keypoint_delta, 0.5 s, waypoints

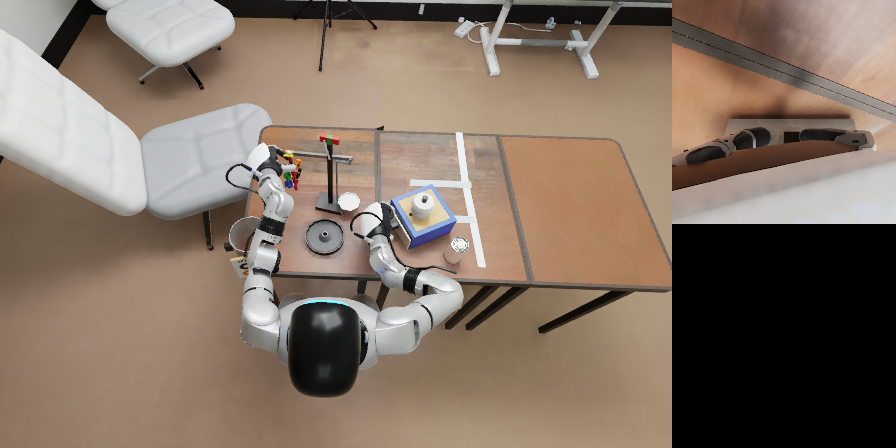R 167 1017 547, 50 84 20, -39 1 92, 25, tips -19 117 168, -21 153 173, -20 111 95, -39 113 88, -57 125 83. L -134 876 702, 62 64 45, -58 -1 81, 23, tips 5 117 169, 5 152 171, 13 112 98, 34 115 95, 53 125 92. Camera 1067, 0 87 49, 100 0 0

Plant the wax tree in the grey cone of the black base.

R503457499444528485437523497t500500500i500500500l500500500 L502498500511497488492497513t500505498i500494497
